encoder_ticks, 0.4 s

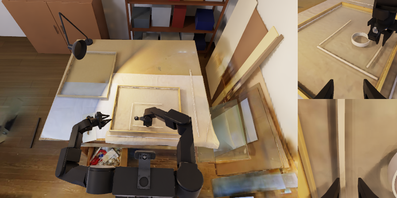R joints -69 6 104 -52 -71 34 63, 471 -2 30, -9 1 -100, 99 -6 -9, 21. L joints 16 -47 -9 81 53 -57 -27, 448 282 186, 51 -79 -35, -84 -54 0, 33. Camera -96 -19 1330, 53 1 -85, 3 -100 1
1261,2112,3231,1451,1243,2439,2762,21,2235,1516,1944,2965,2647,1394,1746,33

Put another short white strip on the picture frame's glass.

1271,2108,3233,1459,1240,2446,2763,22,2235,1516,1944,2965,2647,1394,1746,35
